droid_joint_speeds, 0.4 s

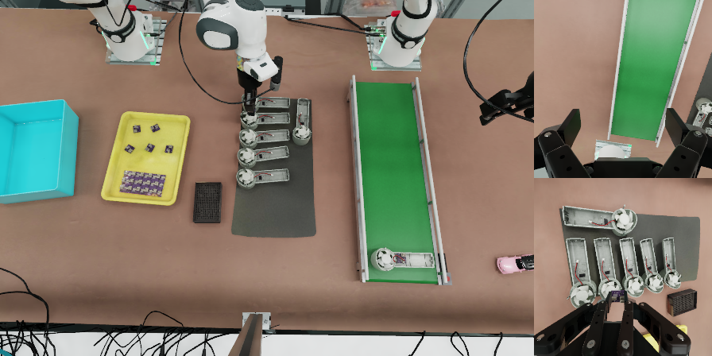R joints 48 18 11 -124 -30 144 -3, 329 -31 113, 26 0 -97, 96 -8 26, 28. L joints -2 2 -1 -87 3 86 -11, 551 508 466, -4 5 -100, 12 -99 -6, 88. Camera 885 23 1039, -32 0 -95, -2 100 1

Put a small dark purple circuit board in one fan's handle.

[0.33, 0.61, 0.00, 1.00, -0.03, -0.46, 0.08, 1.00, 0.00, 0.00, 0.00, 0.00, 0.00, 0.00, 0.00, 0.00]
